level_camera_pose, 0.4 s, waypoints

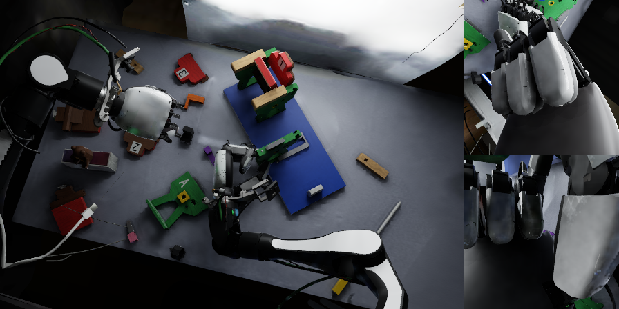R 74 938 224, 62 71 34, 47 1 -88, 15, tips 44 95 69, 47 53 74, 26 78 11, 41 75 -2, 54 74 -18. L -173 784 279, -16 97 -16, 94 10 -32, 83, tips 34 -124 78, 36 -14 82, 23 -72 15, 36 -75 1, 52 -72 -12. Camera 985, 0 97 24, 100 0 0
R518734306562571534547501412015t500500500i500500500m500500500r500500500l500500500 L457696320484597484594510468083t500500500i500500500m500500500r500500500l500500500

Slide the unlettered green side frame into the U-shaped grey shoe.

R520734307562571532545501411000 L457696320484597484594510469081
